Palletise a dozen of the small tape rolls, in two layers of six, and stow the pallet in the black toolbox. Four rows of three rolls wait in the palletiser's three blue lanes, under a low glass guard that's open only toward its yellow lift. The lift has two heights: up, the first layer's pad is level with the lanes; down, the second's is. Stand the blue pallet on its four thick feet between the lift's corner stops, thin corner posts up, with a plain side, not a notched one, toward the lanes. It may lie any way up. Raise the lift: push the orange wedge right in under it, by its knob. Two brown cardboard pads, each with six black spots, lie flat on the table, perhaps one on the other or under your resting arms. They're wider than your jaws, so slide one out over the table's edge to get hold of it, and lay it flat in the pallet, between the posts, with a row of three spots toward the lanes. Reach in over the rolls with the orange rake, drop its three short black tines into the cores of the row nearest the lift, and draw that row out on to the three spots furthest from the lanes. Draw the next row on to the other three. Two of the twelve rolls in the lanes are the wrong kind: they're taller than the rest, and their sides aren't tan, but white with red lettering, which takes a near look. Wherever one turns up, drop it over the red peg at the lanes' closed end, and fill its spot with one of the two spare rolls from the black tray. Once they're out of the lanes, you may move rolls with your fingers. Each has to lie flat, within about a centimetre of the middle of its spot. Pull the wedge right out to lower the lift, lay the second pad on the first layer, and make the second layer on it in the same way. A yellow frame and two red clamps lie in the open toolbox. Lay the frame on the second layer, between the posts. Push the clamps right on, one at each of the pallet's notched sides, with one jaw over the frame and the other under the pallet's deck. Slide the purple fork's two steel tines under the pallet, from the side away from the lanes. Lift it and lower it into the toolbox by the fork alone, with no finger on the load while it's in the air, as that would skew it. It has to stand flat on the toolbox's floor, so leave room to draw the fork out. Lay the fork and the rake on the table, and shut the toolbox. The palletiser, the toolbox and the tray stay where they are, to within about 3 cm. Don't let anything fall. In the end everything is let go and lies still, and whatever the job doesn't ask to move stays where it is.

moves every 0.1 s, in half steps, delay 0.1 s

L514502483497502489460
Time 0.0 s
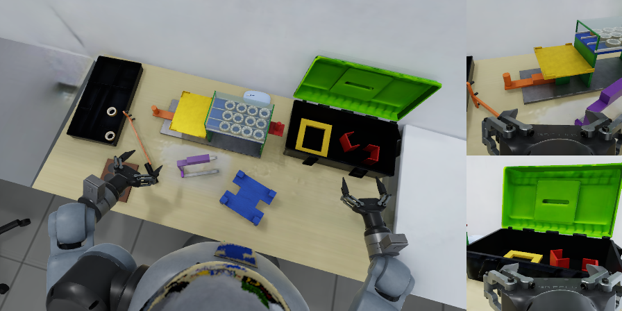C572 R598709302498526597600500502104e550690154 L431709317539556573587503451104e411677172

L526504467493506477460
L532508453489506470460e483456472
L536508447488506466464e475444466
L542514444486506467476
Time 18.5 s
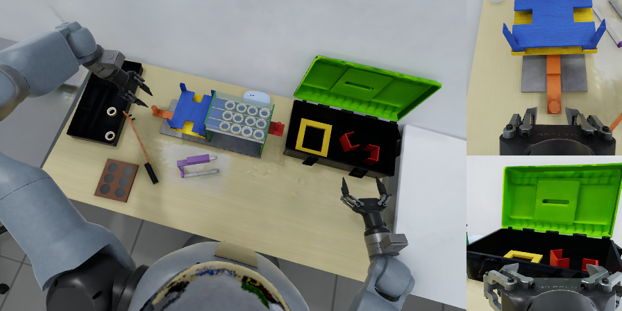C572 R598709302498526597600500502104e550690154 L422716371536593494473504404045e391596300

L493500498493498504500
L496500501
L498502499
L498502499
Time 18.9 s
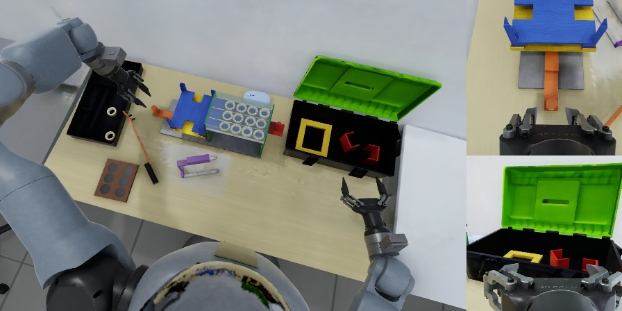C572 R598709302498526597600500502104e550690154 L421716371533594491474500403045e393596302

L497502497
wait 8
L501514498
L505528494
L510536491
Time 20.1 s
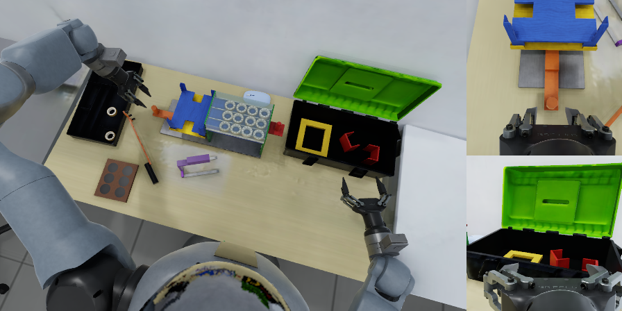C572 R598709302498526597600500502104e550690154 L421717371533594491474500403045e393597302

L512532492
L513526496
L511522497
L510518497
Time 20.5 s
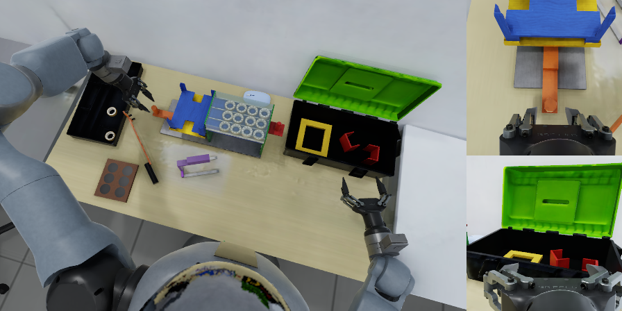C572 R598709302498526597600500502104e550690154 L423723369533594491474500403045e394599303

L508514498
L508512498
L508512500
L508512500
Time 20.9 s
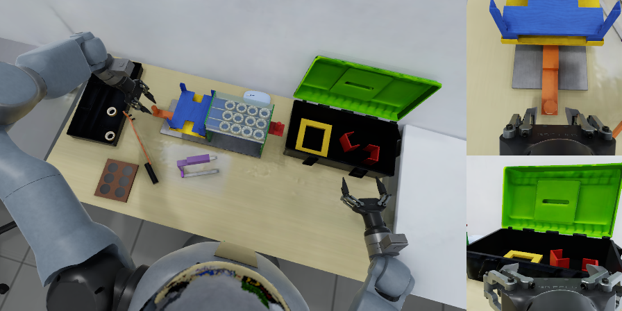C572 R598709302498526597600500502104e550690154 L423726369533594491474500403045e394601304

L508510500
L506506500
L504502501
hold
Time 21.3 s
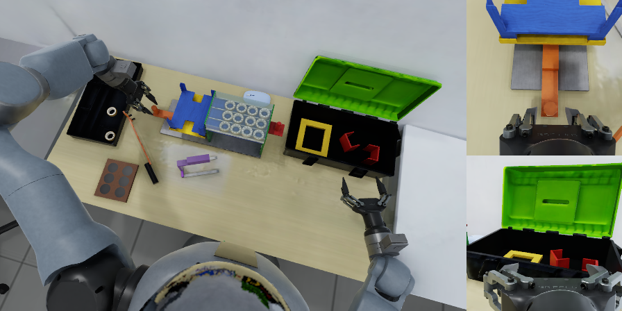C572 R598709302498526597600500502104e550690154 L424728369533594491474499403045e395601305

hold
L504500499
L504500499
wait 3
L502500501500500500460
L502500501500500500460
L502500501500500500466
L499500498500500500481
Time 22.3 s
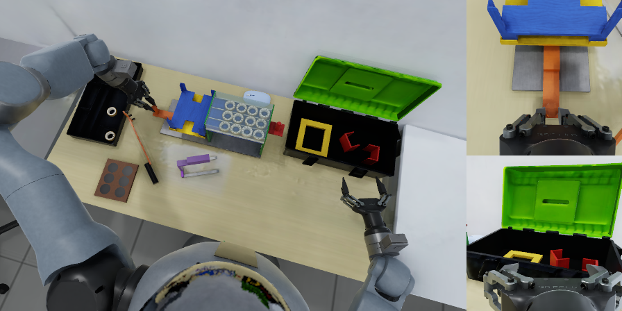C572 R598709302498526597600500502104e550690154 L425728369533594491474500403020e395601305

L499500498500500500481
L499502498500500500481
L515500494
L530500489
L542502485
L542502485
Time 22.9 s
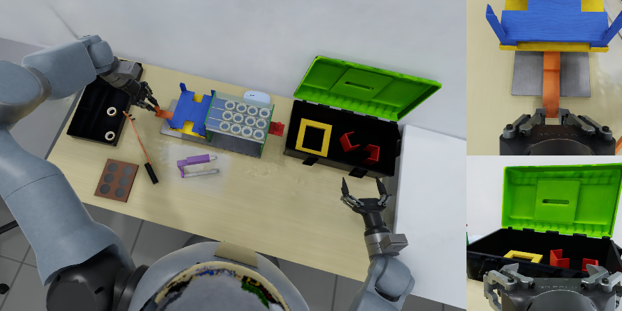C572 R598709302498526597600500502104e550690154 L428728368533594491475500403020e395600305

L540500486
L526500490
L522500491
L524500491
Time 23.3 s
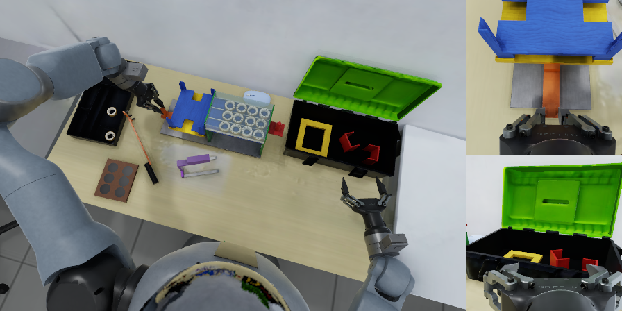C572 R598709302498526597600500502104e550690154 L433728367532594492475500403020e397599305

L526500490
L522500491
L521500492
L521500492
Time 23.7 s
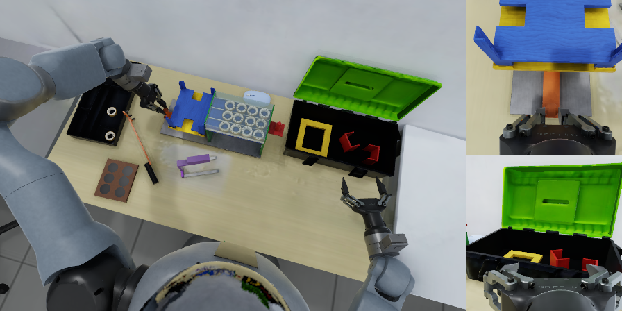C572 R598709302498526597600500502104e550690154 L436728366532594492475500403020e397598305

L521500492
L519500492
L513500494
L507500496
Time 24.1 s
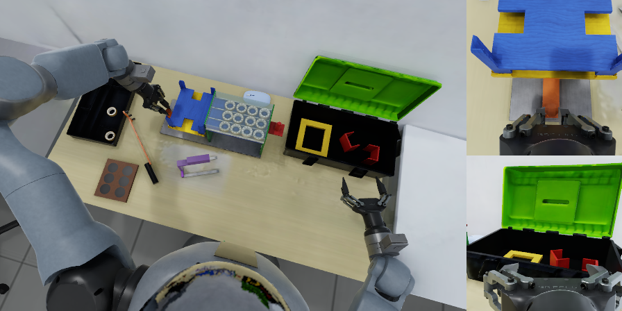C572 R598709302498526597600500502104e550690154 L438728366533594491474500403020e398598305

L505500496
L505500496
L505500496
L503500497
L503500497
L503500497
L503500497
L503500497
hold
L503500497
L503500497
L503500497
L503500497
L503500497500500500515
L503500497500500500515
L502500499500502500513
L493500506
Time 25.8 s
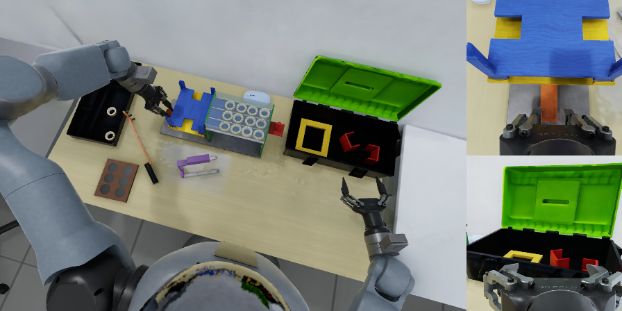C572 R598709302498526597600500502104e550690154 L440728364533594491474500403032e398597305

L492500507
L492502507
L492502507
L479470508
L468438512
L441430518500498485500
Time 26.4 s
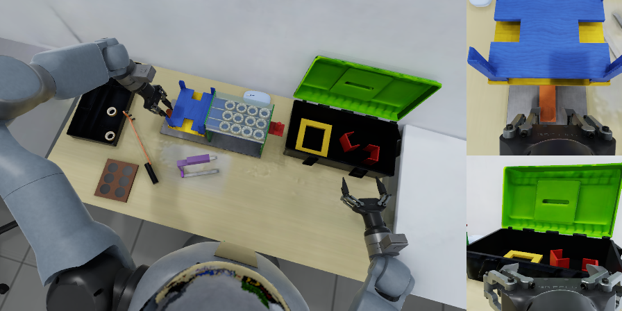C572 R598709302498526597600500502104e550690154 L438722365534594490473499404034e395597303

L420442513496496472500
L403464512497492470500
L416474506501492468500
L439488504501492481500e460544477
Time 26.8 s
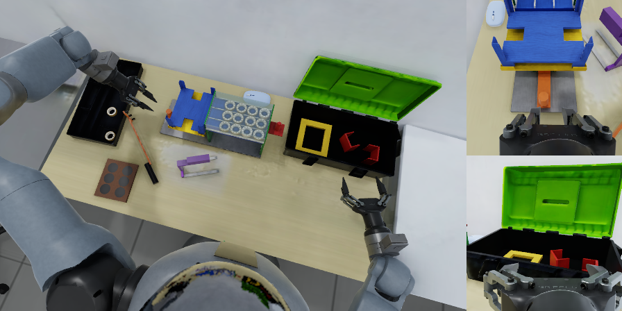C572 R598709302498526597600500502104e550690154 L427712364553584488474502403034e386600297

L445494489505490482500e446538458
L450486473508488471500
L452498473503488482500
L467506466510490493500
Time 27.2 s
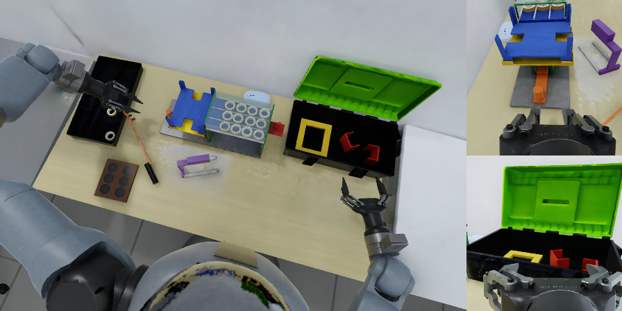C572 R598709302498526597600500502104e550690154 L417710360568573494481509402034e374608287

L476502453519490492500
L467510431517488489500
L472506440520494498500e428586348
L465506446523498508500e446624339
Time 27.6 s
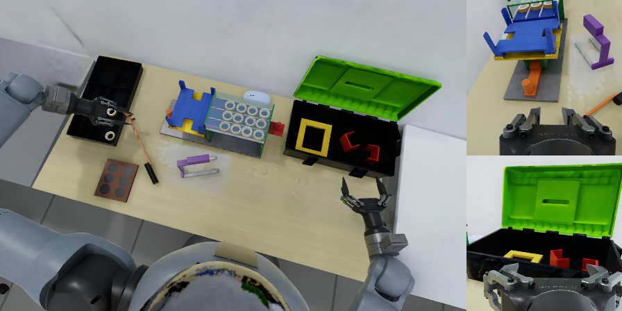C572 R598709302498526597600500502104e550690154 L410712349570571507488521403034e361615266

L468498457525498507500
L461502466523502514500
L445506470521504521500
L457502482515502516500
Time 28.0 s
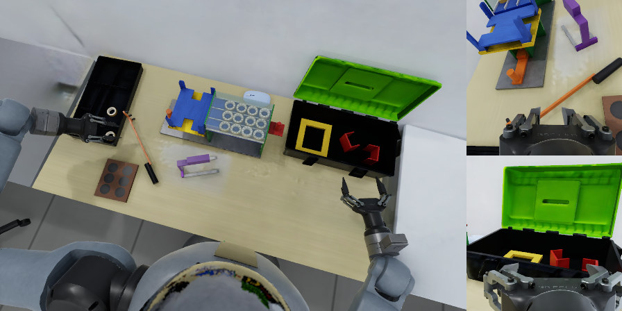C572 R598709302498526597600500502104e550690154 L401714340563575518484535408034e355637239

L454512478513500521500
L446518479514500531500
L464512486510498520500
L478512488508492521500
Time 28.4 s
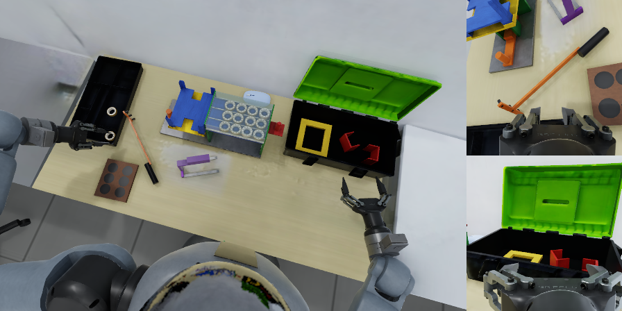C572 R598709302498526597600500502104e550690154 L391716336550583525476541412034e357644227

L470520484509488529500e509508445
L487514485508492519500e505500461
L496514487507490517500
L494520485506484521500
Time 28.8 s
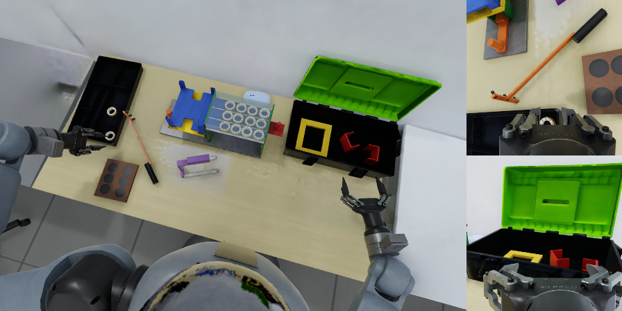C572 R598709302498526597600500502104e550690154 L387719334534588533475543413034e358645219

L501516483506486519500
L505512488504490513500
L503512489503492510500
L501514489503492510500
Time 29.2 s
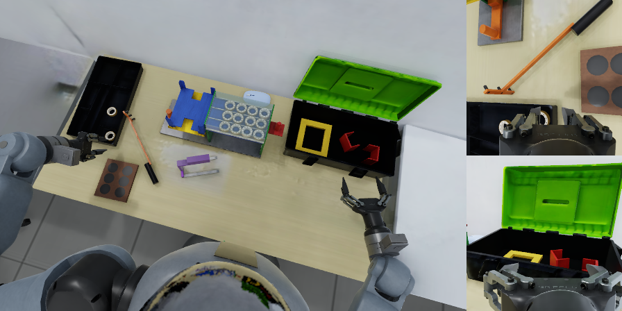C572 R598709302498526597600500502104e550690154 L387721332520590539478543413034e360647213

L501514489503490510500
L501514489501490510500
L500512492501492510500
L498508494502496506500
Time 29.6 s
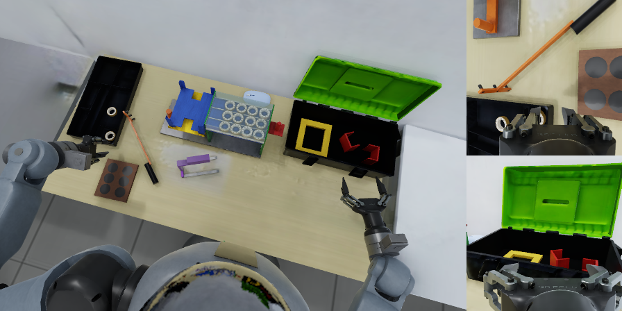C572 R598709302498526597600500502104e550690154 L388723330512590542480544412034e361647210

L496506495
L493506496
L491506498
L491506498
L491506498
L491506498
L489506499
L491504498
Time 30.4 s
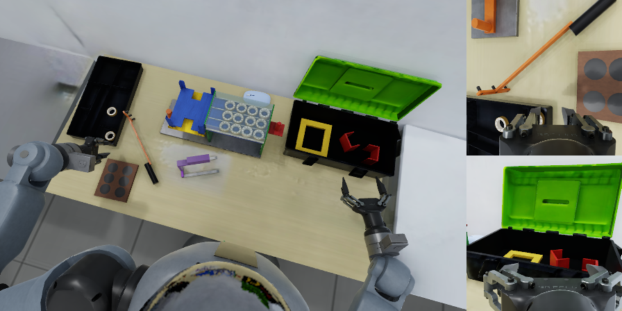C572 R598709302498526597600500502104e550690154 L389723330510590543480544412034e361647209

L496502499
L496502499
L496502499
hold
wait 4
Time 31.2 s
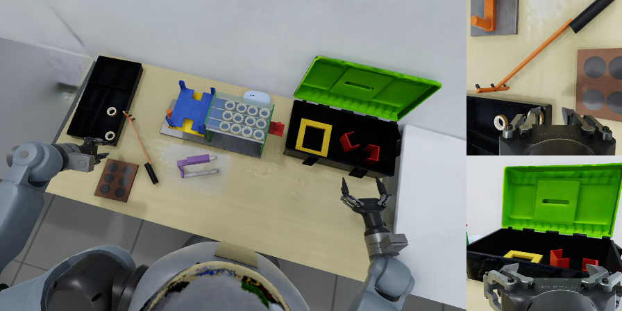C572 R598709302498526597600500502104e550690154 L388724330510590543480544412034e361647209

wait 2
L499530498500500500490
L498560494500500500490
L498558492498498501493
L498538499
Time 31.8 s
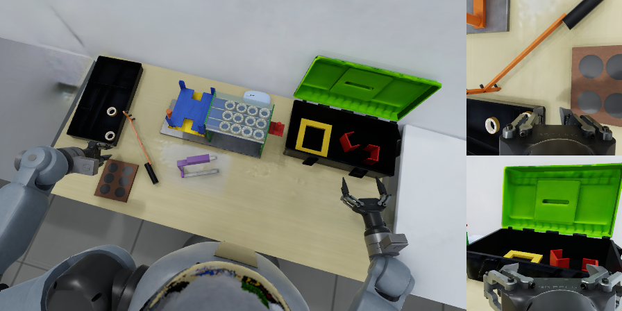C572 R598709302498526597600500502104e550690154 L388731329509590543481544412026e361647209

L501528504
L495516483500496500500
L489504462500490500500
L485498450499484498500
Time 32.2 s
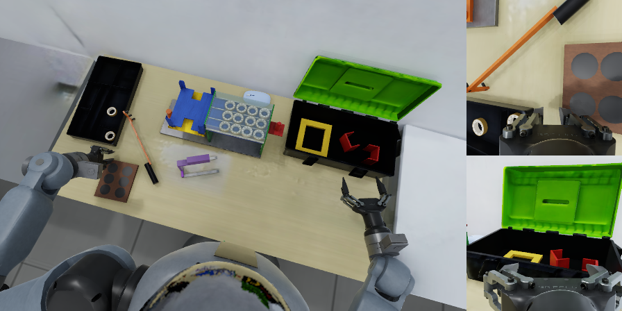C572 R598709302498526597600500502104e550690154 L386736326508590543483544412025e362648207

L488498447499480498500
L491498448500476500500
L495498447500476500500
L499498469500488500500
